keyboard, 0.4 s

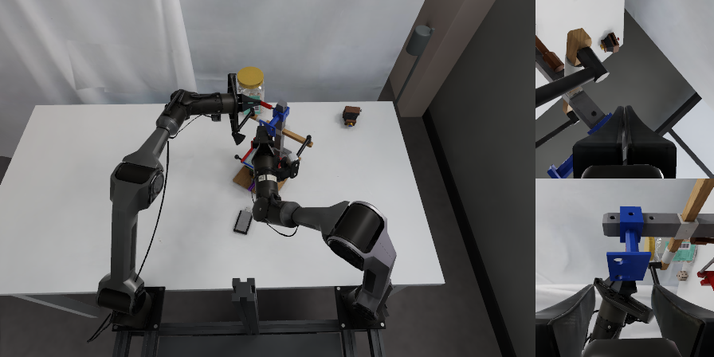R -7 711 542, -8 -1 100, -1 100 1, 55. L -28 723 678, 90 29 32, -5 -67 74, 0. Camera 951, 1 87 50, 100 -1 0

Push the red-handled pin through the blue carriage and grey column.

L> d8 s5
